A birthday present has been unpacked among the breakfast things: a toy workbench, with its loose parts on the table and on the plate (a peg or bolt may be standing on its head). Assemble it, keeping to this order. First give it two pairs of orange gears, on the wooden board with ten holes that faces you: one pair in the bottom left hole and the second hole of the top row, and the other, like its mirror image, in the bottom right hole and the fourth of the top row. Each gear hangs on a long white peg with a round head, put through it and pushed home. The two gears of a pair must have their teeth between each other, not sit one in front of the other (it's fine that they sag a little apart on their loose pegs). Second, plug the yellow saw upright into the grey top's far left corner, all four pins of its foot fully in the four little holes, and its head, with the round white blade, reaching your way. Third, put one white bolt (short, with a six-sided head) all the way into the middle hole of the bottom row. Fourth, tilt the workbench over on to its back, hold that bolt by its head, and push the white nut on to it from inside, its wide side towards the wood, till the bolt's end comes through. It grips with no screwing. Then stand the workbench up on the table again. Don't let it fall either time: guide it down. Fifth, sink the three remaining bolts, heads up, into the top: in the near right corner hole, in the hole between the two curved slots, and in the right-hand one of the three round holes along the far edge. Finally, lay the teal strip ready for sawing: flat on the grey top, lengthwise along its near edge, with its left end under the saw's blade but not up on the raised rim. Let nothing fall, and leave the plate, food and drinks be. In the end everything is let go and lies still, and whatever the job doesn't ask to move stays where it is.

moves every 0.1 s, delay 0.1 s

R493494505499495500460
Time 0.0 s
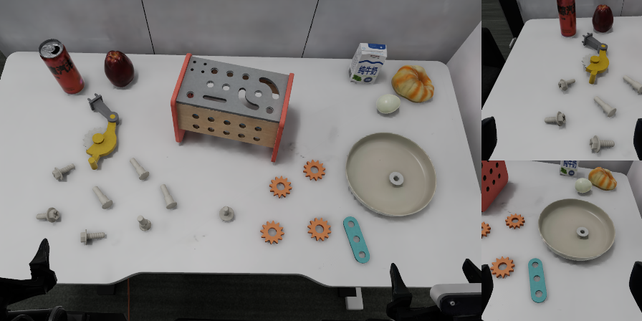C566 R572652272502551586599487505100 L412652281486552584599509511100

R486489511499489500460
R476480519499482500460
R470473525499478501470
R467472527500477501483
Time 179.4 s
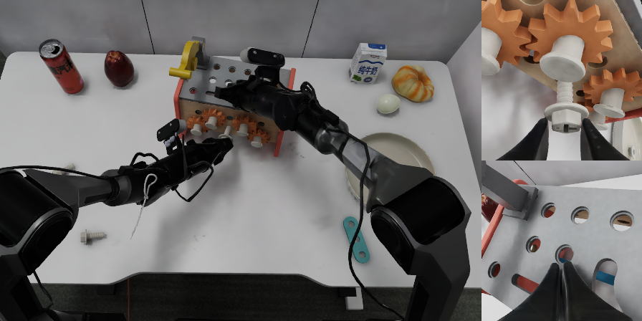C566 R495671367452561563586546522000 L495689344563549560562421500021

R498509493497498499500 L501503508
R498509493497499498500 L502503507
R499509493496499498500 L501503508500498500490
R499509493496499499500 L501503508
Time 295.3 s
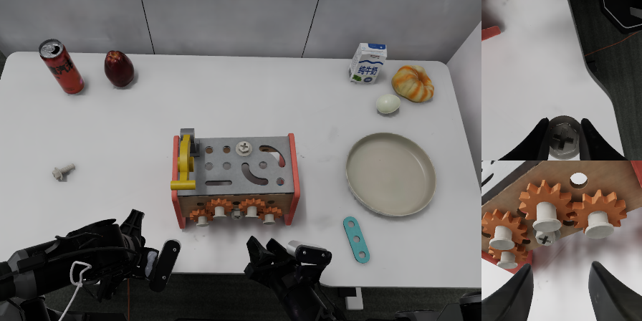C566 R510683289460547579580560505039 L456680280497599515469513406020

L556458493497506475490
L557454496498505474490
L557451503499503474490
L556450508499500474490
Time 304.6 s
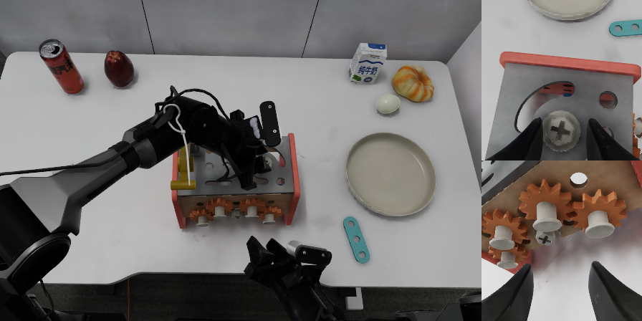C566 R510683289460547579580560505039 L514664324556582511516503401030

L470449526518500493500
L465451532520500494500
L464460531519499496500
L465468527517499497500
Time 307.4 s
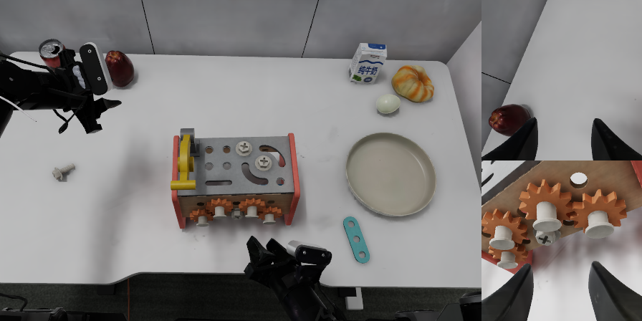C566 R510683289460547579580560505039 L442657353541577550536536414037

L467527493492494500500
L476521495494496500500
L476522494493495499500
L474523492493494498500
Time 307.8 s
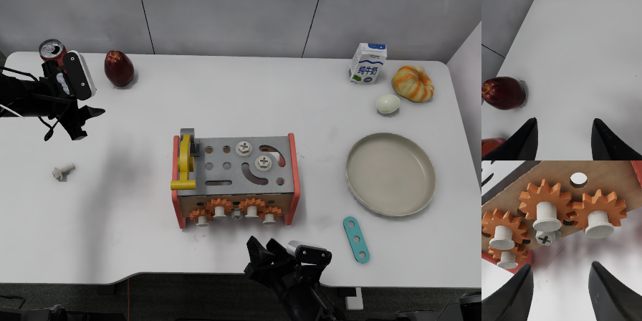C566 R510683289460547579580560505039 L432664352537580547541531415037

L469528489491493498500
L477521492493495498500
L478522490493496498500
L476523487493495497500
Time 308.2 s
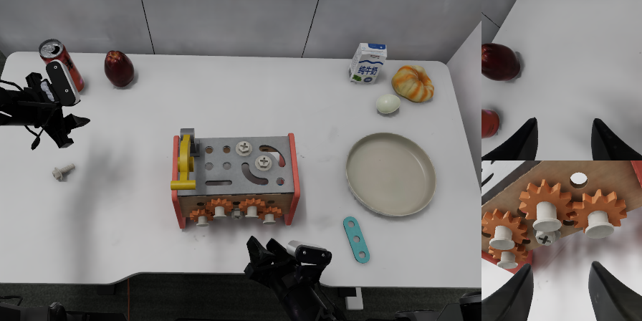C566 R510683289460547579580560505039 L423670350534583545548525416037

L471528484491493496500
L479521488493495497500
L481521487493495496500
L479523484492494496500
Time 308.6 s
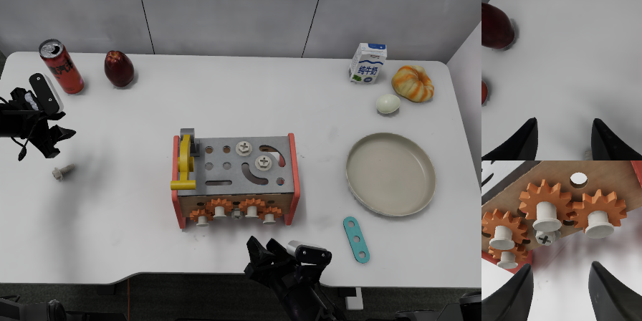C566 R510683289460547579580560505039 L414677346533585541555518419037

L474528480491492495500
L481522484493494496500
L483521483493494495500
L482522481493494494500
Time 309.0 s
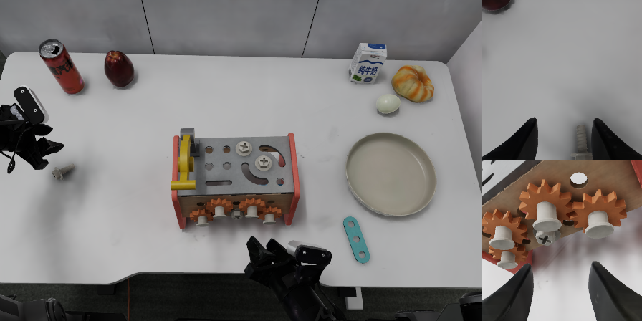C566 R510683289460547579580560505039 L406684341532587538563510423037

L481523479493493494500
L484521481494494495500
L489517484495495495500
L491514486495496495500
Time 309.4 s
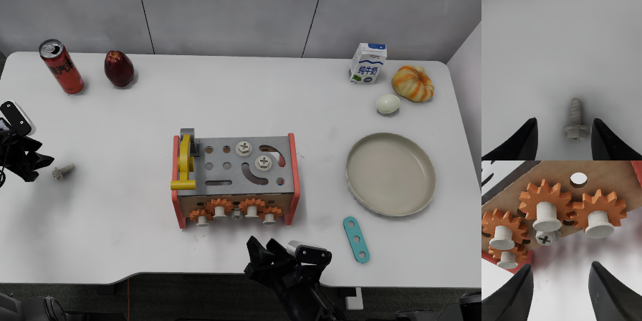C566 R510683289460547579580560505039 L399690336533588535569503428037

L493512488496496496500
L495511489496497496500
L497509491497498496500
L498509492497498497500
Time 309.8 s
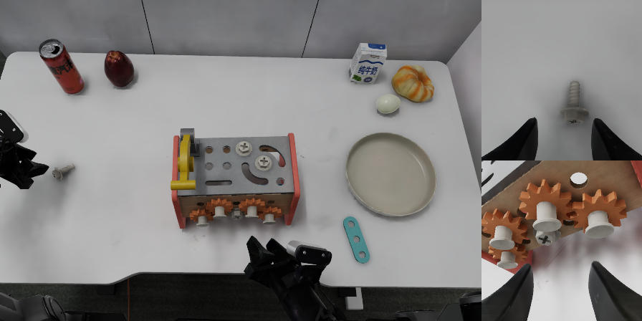C566 R510683289460547579580560505039 L396693333534588534573499431037

L499508493498499497500
L499508493498499497500
L498507493498499497500
L499506495498499497500
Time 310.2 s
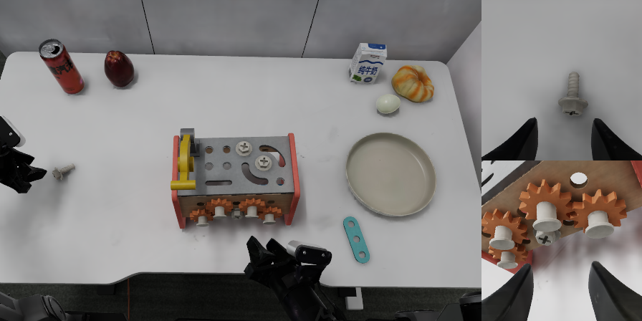C566 R510683289460547579580560505039 L395695331534588533574497433037

L501504497498500498500
L502503498
L503502498
L503502498
L503502498
L502502498
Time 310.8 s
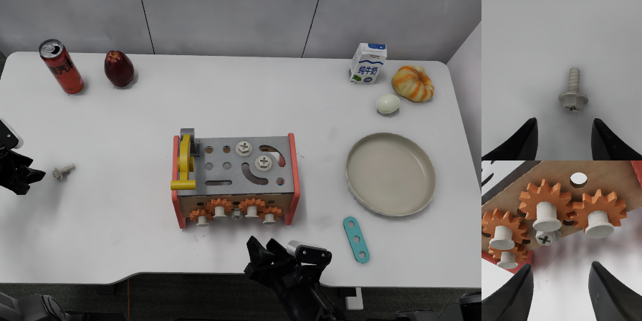C566 R510683289460547579580560505039 L395696331535588533574496433037

L502501499
hold
hold
hold
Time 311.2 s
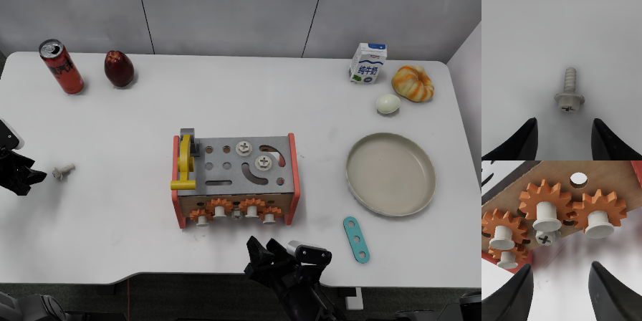C566 R510683289460547579580560505039 L395696330536588532574494433037

L502511501497500498500
L504520502495501496500
L505523502494501495500
L503514503497501498500
L503511504498501498500
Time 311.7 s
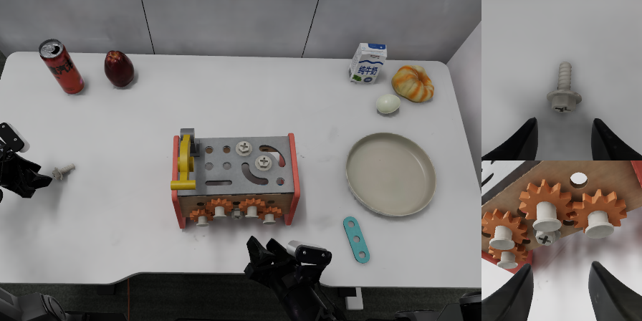C566 R510683289460547579580560505039 L396703329540588526573486433037

L502510505498501499500
L502511505498501499500
L502510505
L501507504499500500500
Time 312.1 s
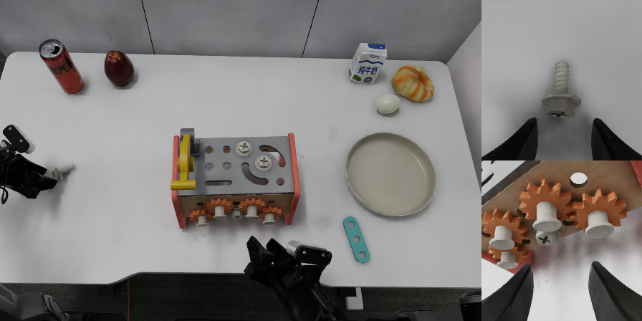C566 R510683289460547579580560505039 L398706329543588523572482433037

L500506505
L499506506500500500500
L499507506499500500500
L499507506
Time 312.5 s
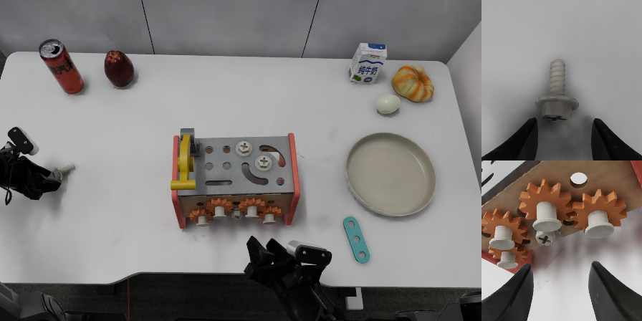C566 R510683289460547579580560505039 L398709330544587520571480433037

L499504505
L498501505
L498500505
L498499505
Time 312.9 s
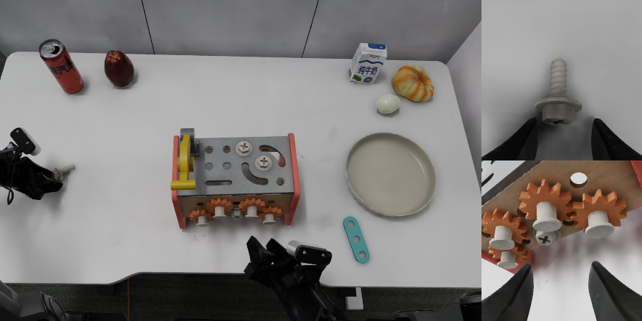C566 R510683289460547579580560505039 L399710330545587519571479433037

L498499505
L498499505
L497500504
L498500503
L499500502
hold
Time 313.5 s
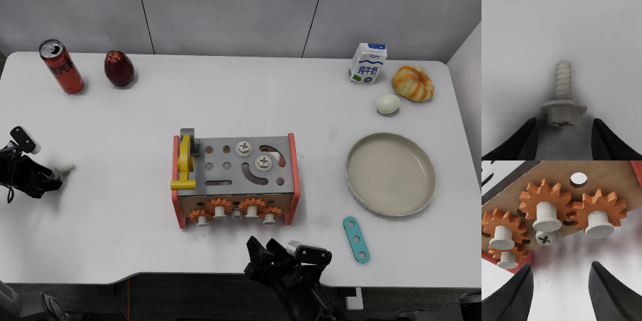C566 R510683289460547579580560505039 L398710331544588520571480433037

hold
L501500502500501500488
L503501503500502500488
L503501503500502499494
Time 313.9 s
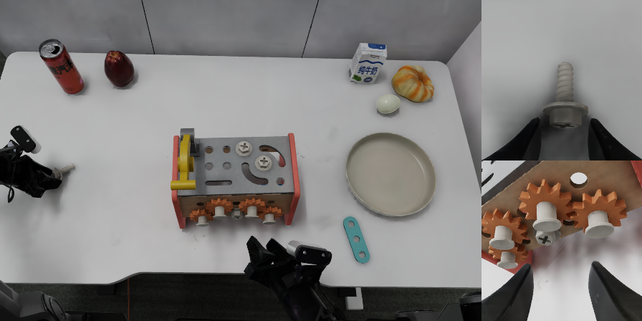C566 R510683289460547579580560505039 L398710331543588520571481432026

L502501501
L501500499500501499474
L502500498500500499474
L502500498500500499482
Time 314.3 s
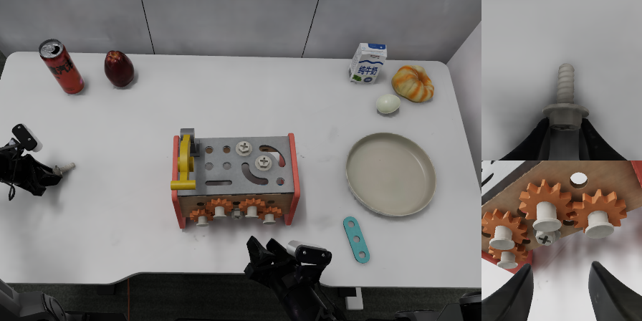C566 R510683289460547579580560505039 L398710332543588520571481432019

L502500498499500499482
L502500497499501499482
L502500497
L502500498
L501500498
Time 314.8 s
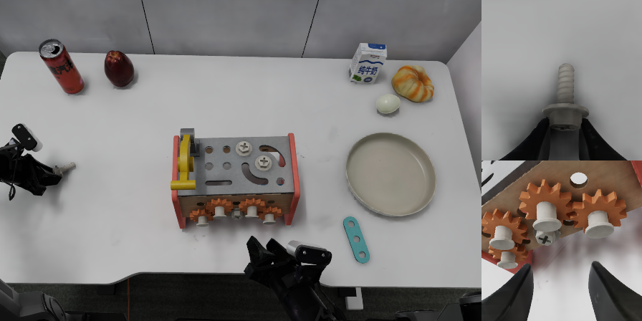C566 R510683289460547579580560505039 L399710332544587520571481432019

L501500498
hold
hold
hold
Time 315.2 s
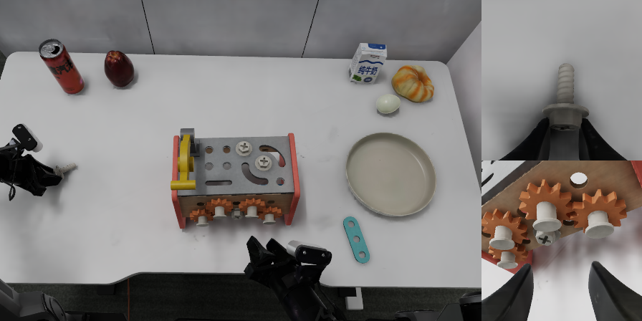C566 R510683289460547579580560505039 L399710332544587520570480431019

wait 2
L498483499504498503490
L496466498507496505490
L511469501503495502490
L526481505498494498490
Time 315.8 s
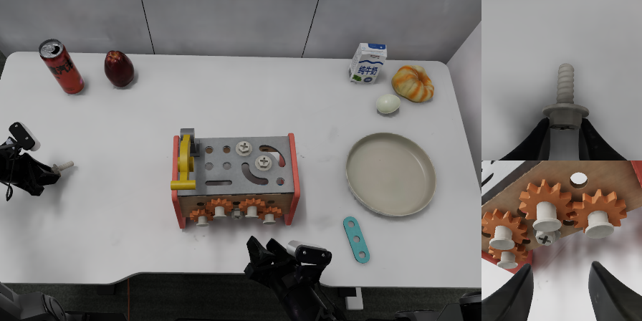C566 R510683289460547579580560505039 L399703332541588525572485432019

L540493507493493494490
L546498509490494493490
L546499511490493493490
L544499513489493493490
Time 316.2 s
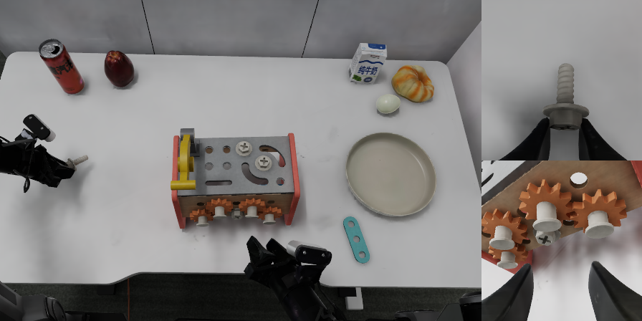C566 R510683289460547579580560505039 L413702333545587518574474438019

L530500512493494495490
L529499515493493495490
L533499518493493496490
L539497522492491495490
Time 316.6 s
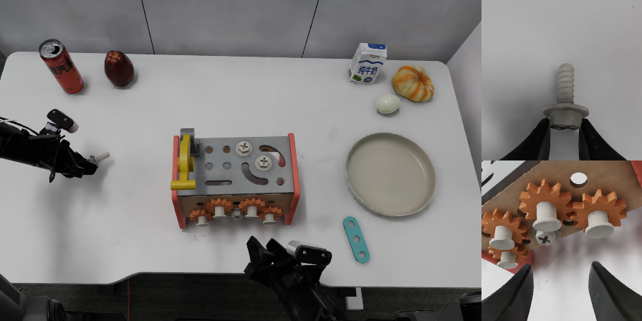C566 R510683289460547579580560505039 L423703336549587512576465446019

L531497517494493496490
L530496518495492496490
L532495522495492496490
L538493526494490496490
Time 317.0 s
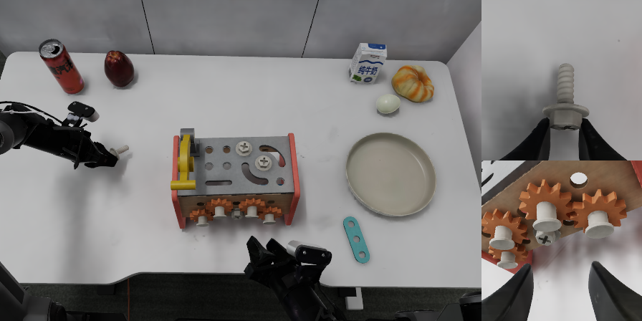C566 R510683289460547579580560505039 L434702341551586508579458455019

L529494521496492497490
L529492521496491497490
L531491523497491496490
L537489527496490496490
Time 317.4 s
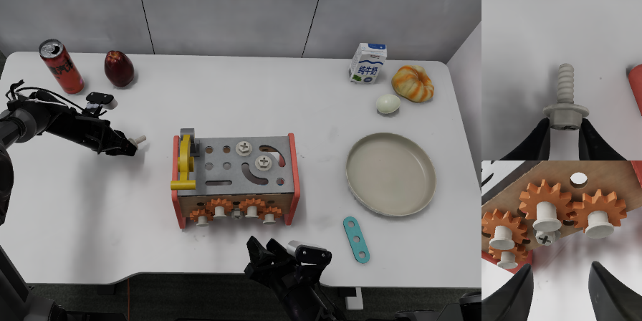C566 R510683289460547579580560505039 L444701347552585508581454464019

L529491520497492496490
L529489520498491496490
L531487522498491495490
L536485527498490495490
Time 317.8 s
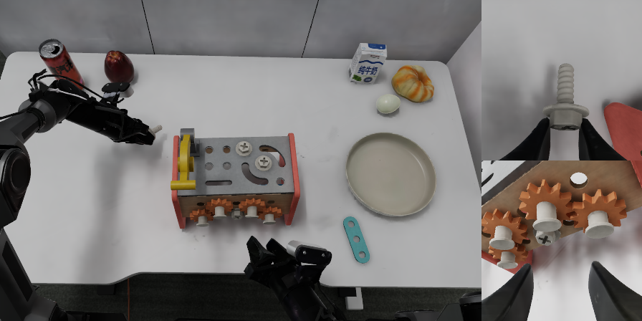C566 R510683289460547579580560505039 L454699353554584508582449473019

L528487521499492496490
L529485520498491495490
L531483521498490495490
L537480524498489494490
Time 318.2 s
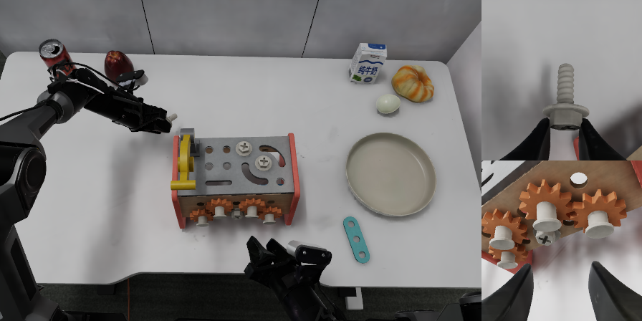C566 R510683289460547579580560505039 L463696359556582510582446482019

L529483519499492495490
L529482517499492494490
L531480518499491493490
L537476521498489492490
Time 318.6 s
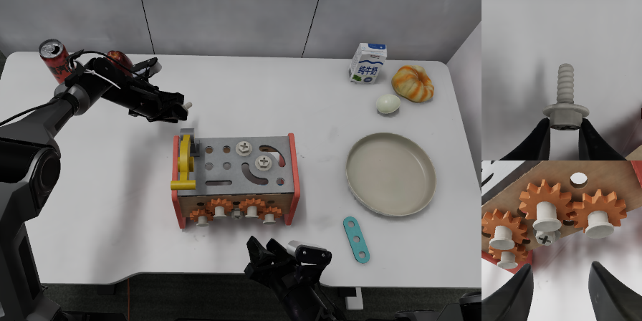C566 R510683289460547579580560505039 L472691364559580513581441491019

L530479516499491493490
L536472517498489491490
L545465519497487489490
L555456519494484485490
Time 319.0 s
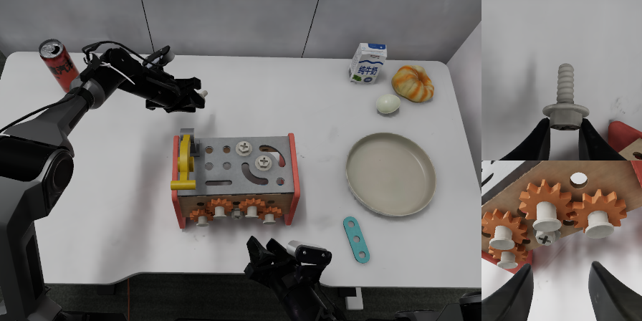C566 R510683289460547579580560505039 L484685369563576517576435503019

L559450515493483483490
L556449508490484482490
L553449503489484482490
L549451496487485483490
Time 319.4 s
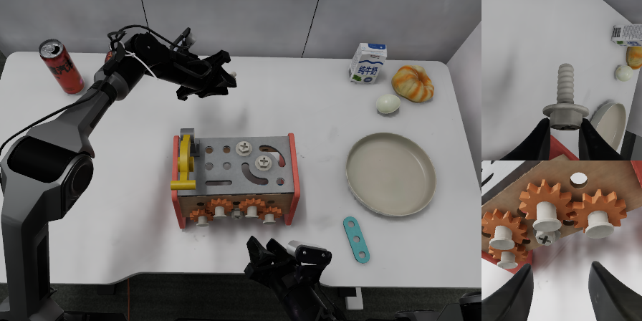C566 R510683289460547579580560505039 L501671371572567521563425523019

L546452491486486483490
L541456484484488484490
L538458480483489485490
L533461474481490487490
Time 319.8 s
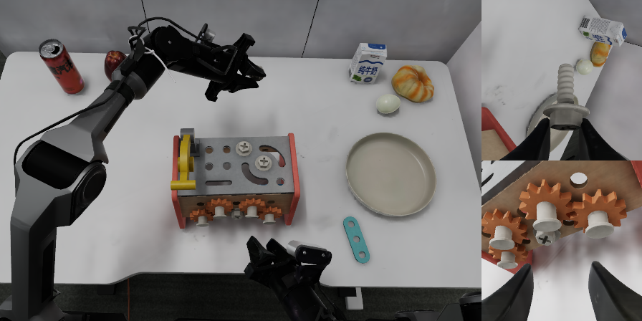C566 R510683289460547579580560505039 L515661366578560518548425546019

L530461471481490488490
L519468479488493491490
L516474476487494493490
L515479470484494494490
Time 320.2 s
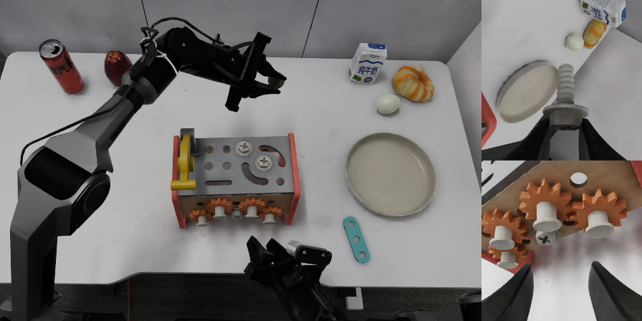C566 R510683289460547579580560505039 L522653358581558514538432563019

L515485461479493495490
L514487455478494496490
L510489468485496496490
L506492468486496498490
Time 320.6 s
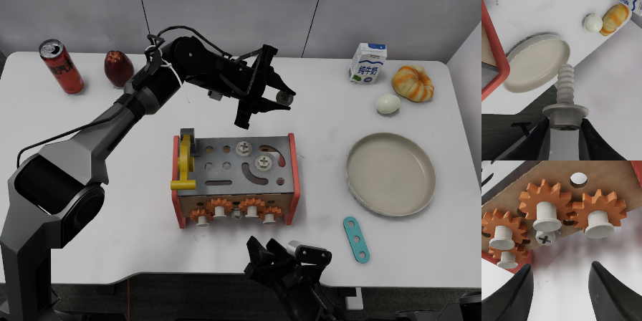C566 R510683289460547579580560505039 L525652345580559506533448579019

L504495465484496499490
L503495470486496499490
L502496467486496500490
L500499463485496501490
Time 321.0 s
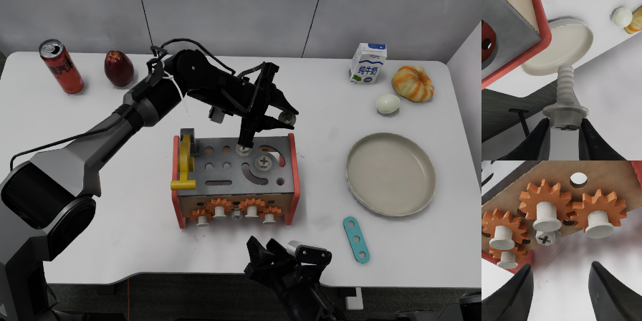C566 R510683289460547579580560505039 L525653336579561499530462587019

L500499465486497501490
L499500466488498501490
L498500471490498501490
L497500473491498501490
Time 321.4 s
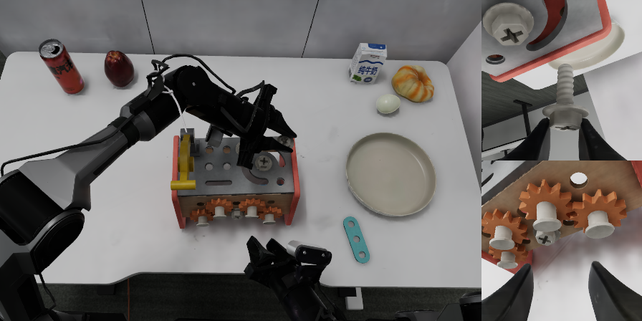C566 R510683289460547579580560505039 L523656324576564492529477593019

L498498477492498500490
L499497481493498500490
L500498487495498500490
L501499490496498500490
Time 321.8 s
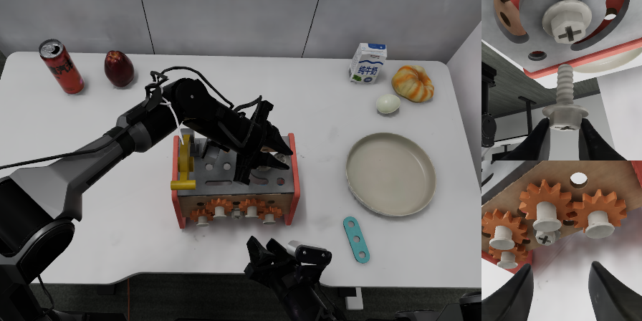C566 R510683289460547579580560505039 L522658318575565487529486595019

L501501493497499500490
L501501494497499500490
L501501494497499500490
L501503494497499500490
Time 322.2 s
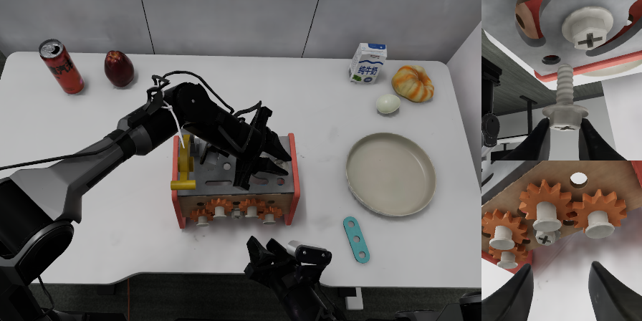C566 R510683289460547579580560505039 L521660317574566486528489595019

L501501495
L502499496
L502497498
L503496498
